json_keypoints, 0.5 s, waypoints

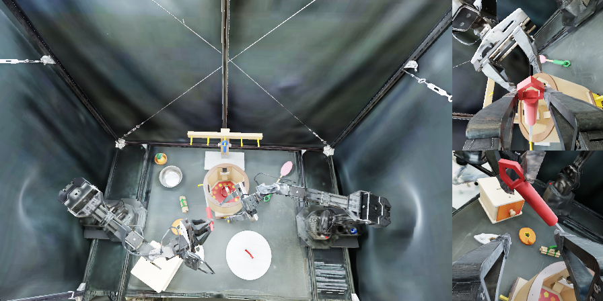R -4 -16 315, -35 87 -36, 83 46 30, 49. L -57 34 339, 49 -83 -26, -54 -6 -84, 27. Camera -204 -17 1252, 44 0 -90, 3 -100 1
{"right": {"points": [38.6, -119.9, 357.9, -32.4, -32.2, 304.4, 25.3, 0.0, 325.4]}, "left": {"points": [-116.3, 133.7, 369.5, -69.9, 32.5, 319.1, -44.6, 35.3, 358.3]}}

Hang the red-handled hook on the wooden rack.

{"right": {"points": [37.9, -118.2, 359.9, -33.3, -30.8, 306.2, 24.6, 1.3, 326.2]}, "left": {"points": [-132.7, 121.4, 376.1, -60.2, 34.3, 335.2, -48.6, 39.0, 350.8]}}
